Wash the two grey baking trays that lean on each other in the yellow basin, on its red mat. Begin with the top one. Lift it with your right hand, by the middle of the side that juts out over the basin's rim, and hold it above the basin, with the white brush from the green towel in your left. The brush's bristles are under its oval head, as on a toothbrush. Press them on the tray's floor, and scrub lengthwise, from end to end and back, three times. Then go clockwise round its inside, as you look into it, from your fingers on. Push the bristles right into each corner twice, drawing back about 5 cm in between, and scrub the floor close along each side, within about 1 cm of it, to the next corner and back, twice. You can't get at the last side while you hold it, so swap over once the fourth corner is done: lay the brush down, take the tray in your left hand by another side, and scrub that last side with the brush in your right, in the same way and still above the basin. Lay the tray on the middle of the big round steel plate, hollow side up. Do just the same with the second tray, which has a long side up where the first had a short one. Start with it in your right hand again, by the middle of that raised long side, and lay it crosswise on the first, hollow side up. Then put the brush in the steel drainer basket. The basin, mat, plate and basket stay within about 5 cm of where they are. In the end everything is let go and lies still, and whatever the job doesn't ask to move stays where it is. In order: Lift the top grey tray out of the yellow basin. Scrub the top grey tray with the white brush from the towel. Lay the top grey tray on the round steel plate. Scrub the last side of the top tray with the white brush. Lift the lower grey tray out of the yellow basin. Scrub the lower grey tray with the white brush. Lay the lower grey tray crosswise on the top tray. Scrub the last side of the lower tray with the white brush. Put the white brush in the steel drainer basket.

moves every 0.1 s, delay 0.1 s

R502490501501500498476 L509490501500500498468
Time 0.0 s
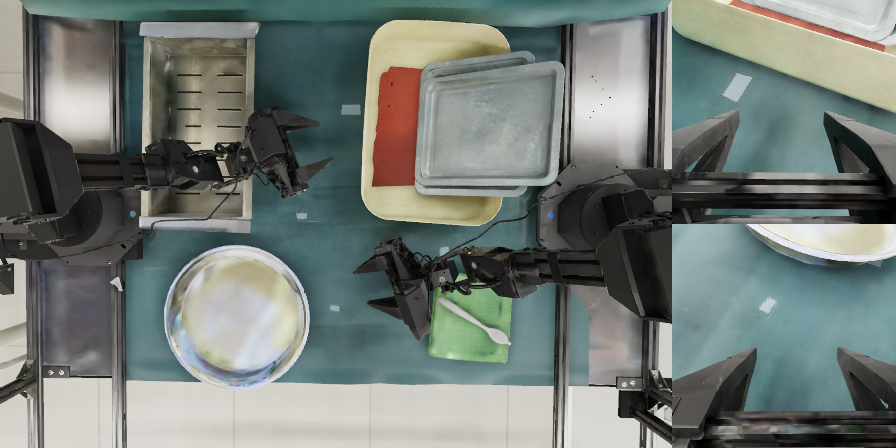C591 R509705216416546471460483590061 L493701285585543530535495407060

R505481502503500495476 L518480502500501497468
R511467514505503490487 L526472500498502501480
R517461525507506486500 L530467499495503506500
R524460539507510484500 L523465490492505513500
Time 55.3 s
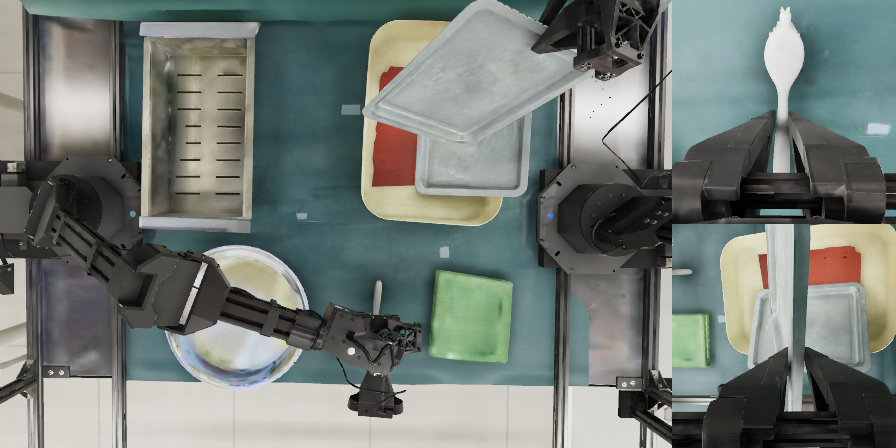C591 R552624299456589485511521597010 L516713199503600496400503507006

L498504498
hold
hold
hold
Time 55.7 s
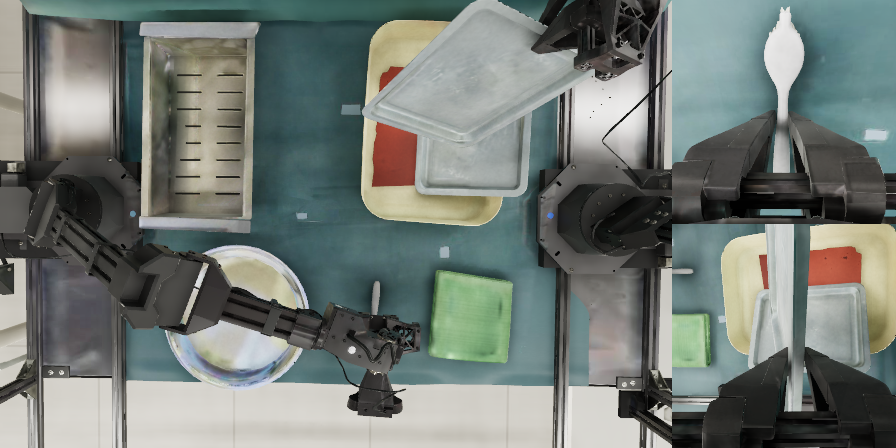C591 R552624299456588485510521597010 L516714199501600496400502507006

hold
L500500499500500499514
L501499501500500499513
L500499500500500499510
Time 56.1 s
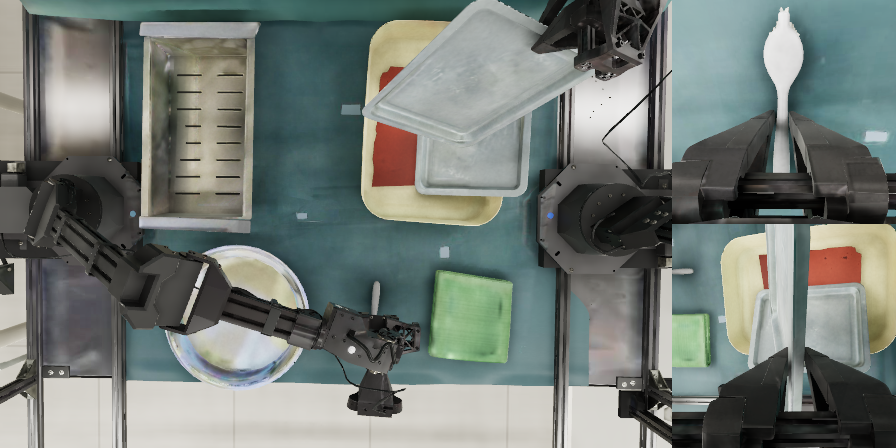C591 R552624299456588485510521597010 L516714199501600495400502507012

L501497501
L501497500
L501497500
L503478502499499499522
L504460504499498498522
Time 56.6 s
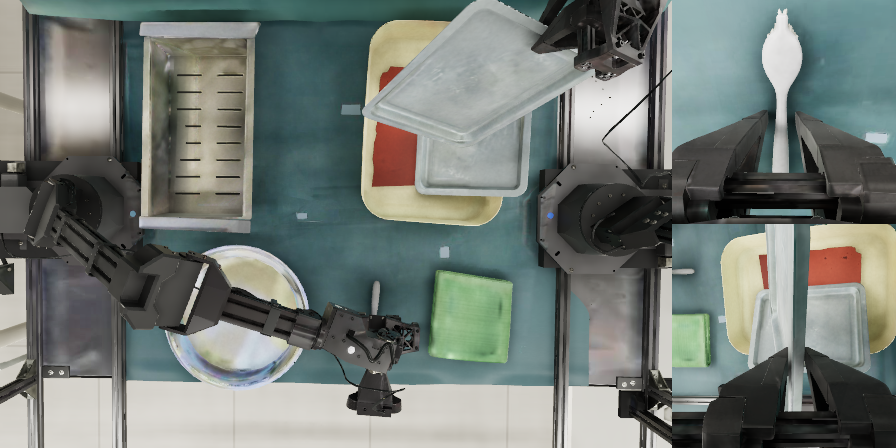C591 R552624299456588485510521597010 L515715199501600496400502507022

L504441514498492498513
L505431523496487497500
L505426539494479495500
L506426551492472494500
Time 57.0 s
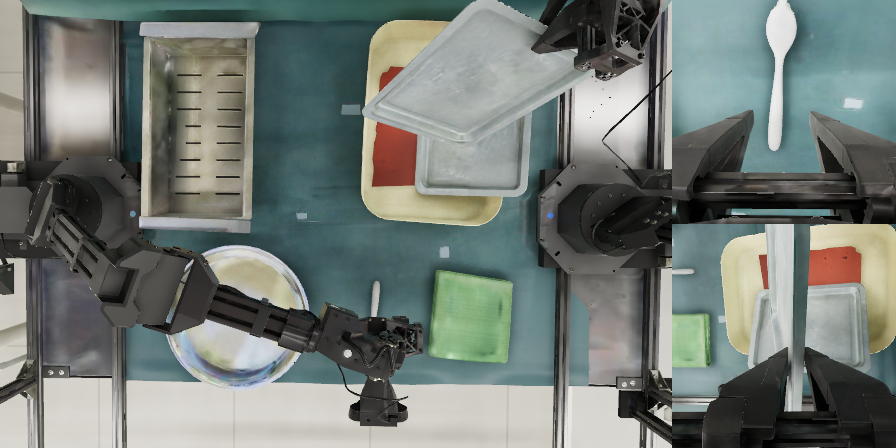C591 R552624299456588485510521597010 L515699202502600494400502499039

L503432560490468493500
L501438564490466493500
L499443566489464491500
L497445566488463490500
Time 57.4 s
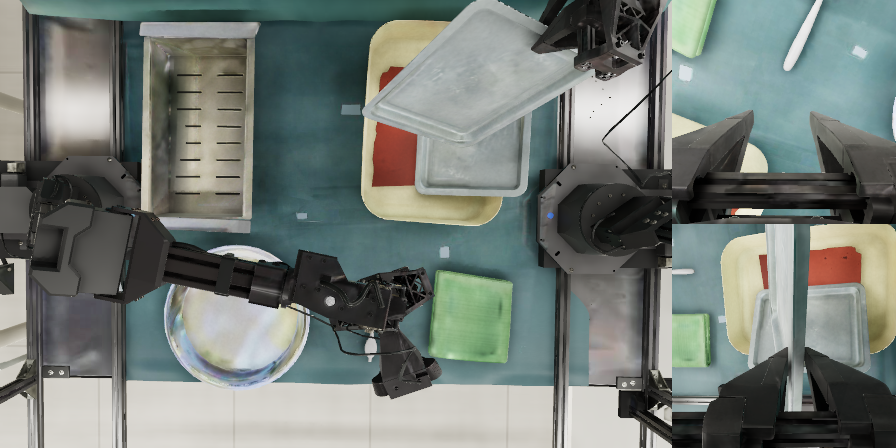C591 R552624299456588485510521597010 L516677222513598487408507461039

L496447566488463487500
L494448567488462486500
L493449568487462483500
L492450568487462481500
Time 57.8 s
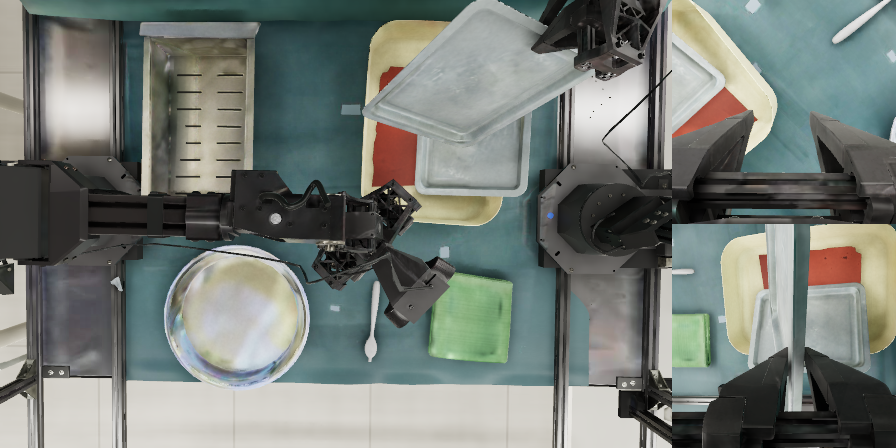C591 R552624299456588485510521597010 L514658244534593484437510423039

L491452569487462479500
L490453569487462478500
L490455571486462475500
L490457574486462473500
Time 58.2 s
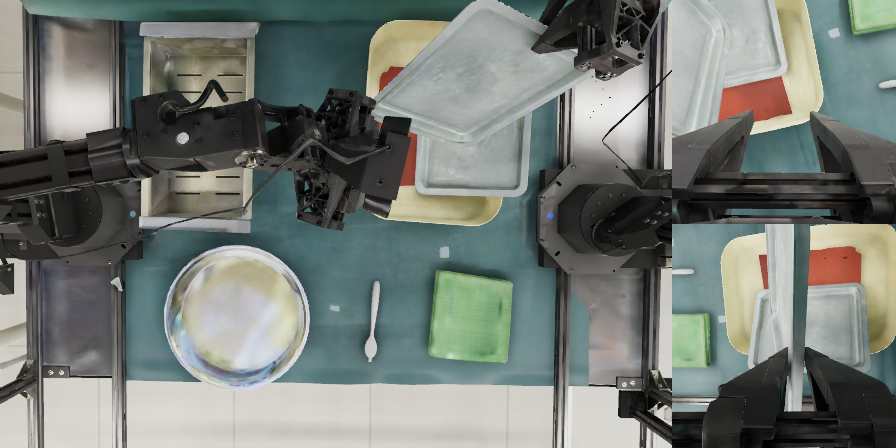C591 R552624299456588485510521597010 L511641268562578493481506402039

L497466573487464472500
L505475569488467472500
L515493549492478481500
L520506531495487490500
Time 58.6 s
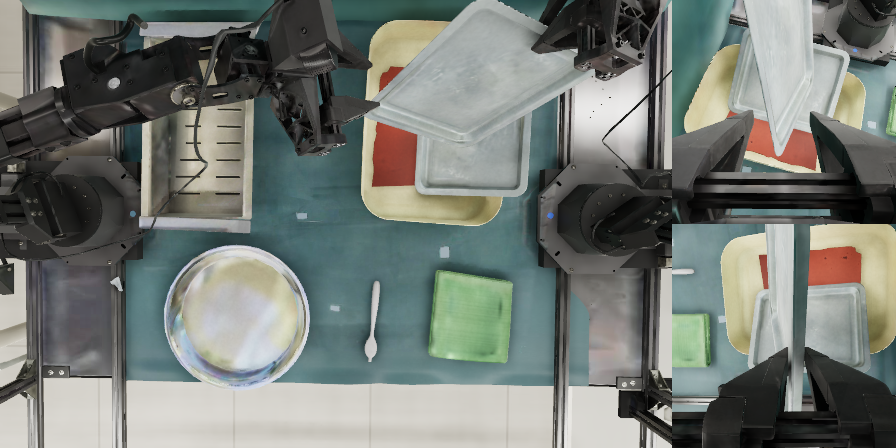C591 R552624299456588485510521597010 L510628291583554513522489403039

L516512516497494497500
L511512509
L507507506
L507506505
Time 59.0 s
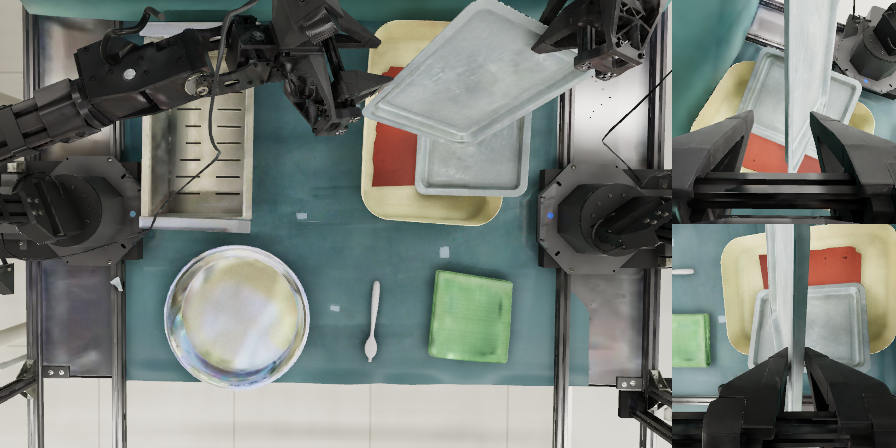C591 R552624299456588485510521597010 L513629296585550518529485406039

L506506505
L506506505
L505502504
L503501502
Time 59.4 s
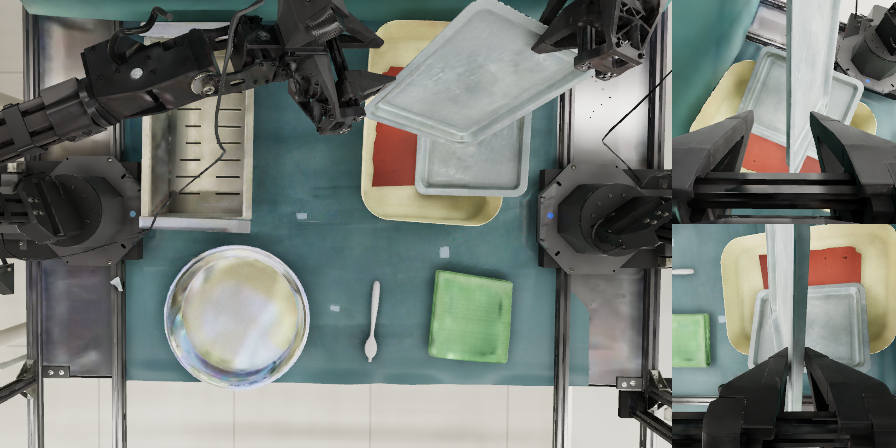C591 R552624299456588485510521597010 L514630296585550518529484406039

hold
hold
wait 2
L509504500
L517508501
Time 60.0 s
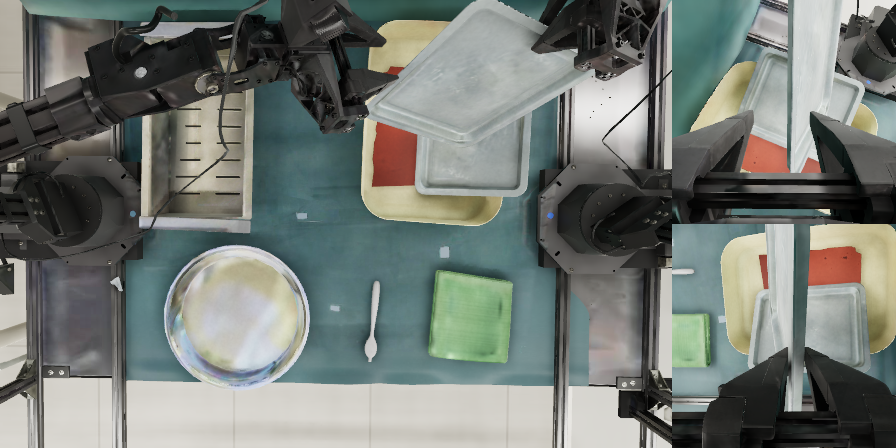C591 R552624299456588485510521597010 L515631297585550518530484406039

L525513501
L529515499
L525513498
L520510499
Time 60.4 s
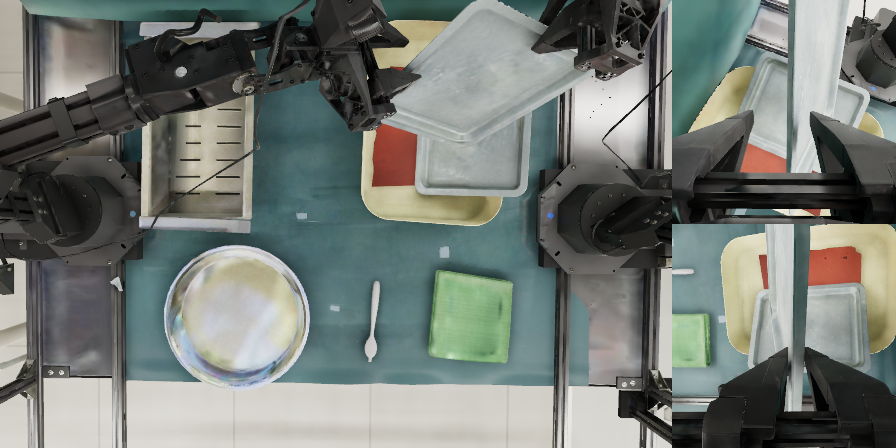C591 R552624299456588485510521597010 L523635298584551519530484406039

L511504498
L505500498
L501498498
L500497498
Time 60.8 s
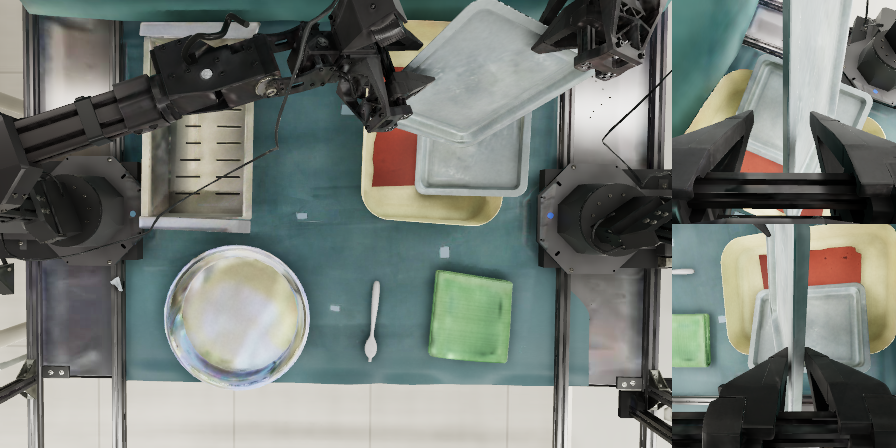C591 R552624299456588485510521597010 L527638298584551519530484406039

L500497498
L500498498
L500498498
L500498498
L500498499
L500498499
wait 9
L499499500500500499460
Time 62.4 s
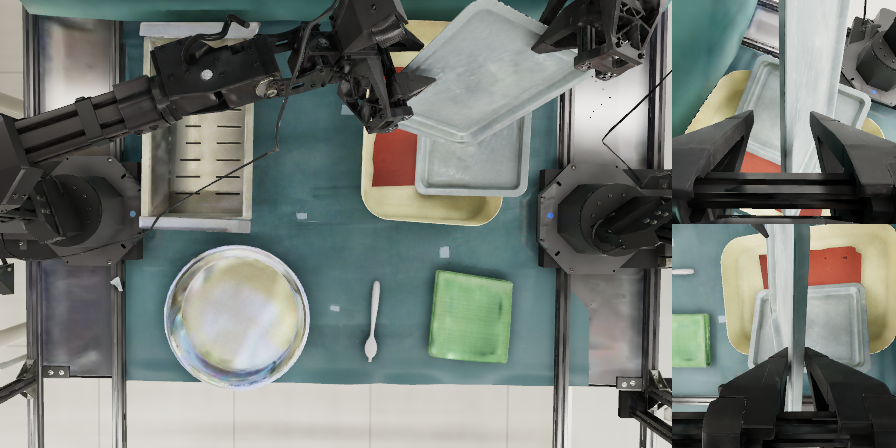C591 R552624299456588485510521597010 L527637298584551518530484406039

L499498500500500499460
L499500500500500500474
L499501500500500500494
L499501500500500500494
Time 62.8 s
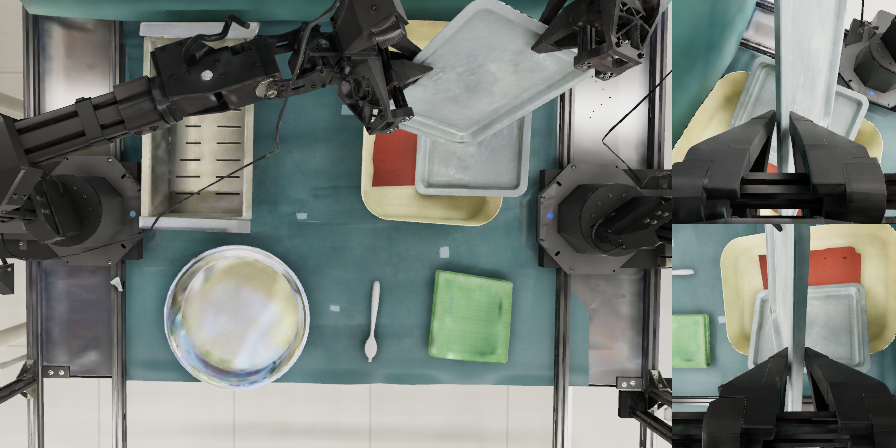C591 R552624299456588485511521597010 L528637298585550518530484406006

L498501501500500500494
hold
hold
hold
hold
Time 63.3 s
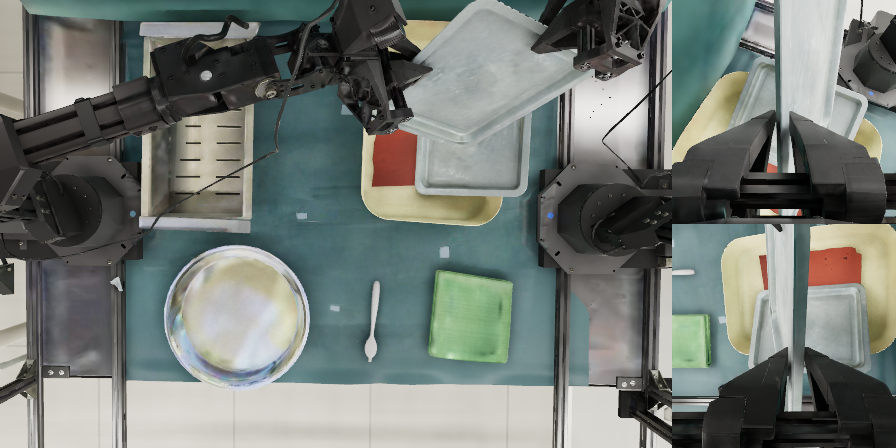C591 R552624299455588485511522597010 L527637297585550518529484406006

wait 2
R500500501501500500518
R500500501501500500518
R500500501501500499514
L501497501
L501497501
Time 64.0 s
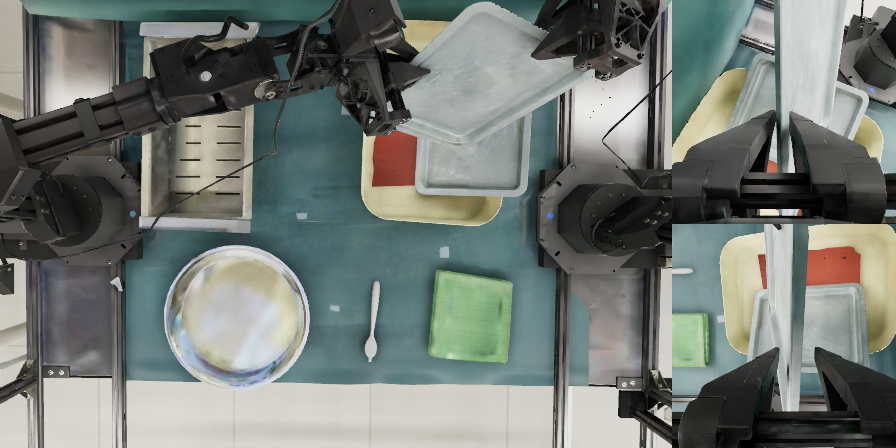C591 R552624299456589486510521597026 L527638297584551517529484406006

L502497501
L501498501
R503493503499500500507 L501497500
R507488506499500500507 L502496500
R511475507501500501500 L502496500
